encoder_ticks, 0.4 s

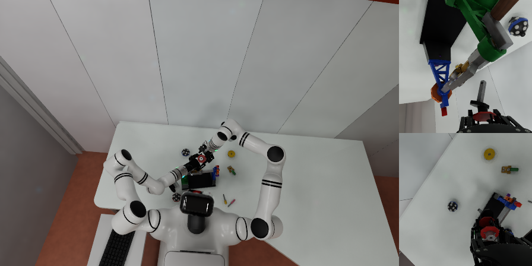R joints 103 69 22 71 -59 67 105, 370 -7 293, 9 25 -96, -73 -64 -23, 52. L joints -64 -81 9 -113 -136 -61 63, 382 1 227, 67 -64 -37, 73 64 21, 42. Camera -161 6 1423, 51 2 -86, 8 -100 3
3216,2837,2295,2860,1376,2805,3248,52,1321,1130,2155,763,501,1355,2766,42

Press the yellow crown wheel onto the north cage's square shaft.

3218,2812,2290,2893,1373,2789,3303,62,1321,1130,2155,763,501,1354,2766,0
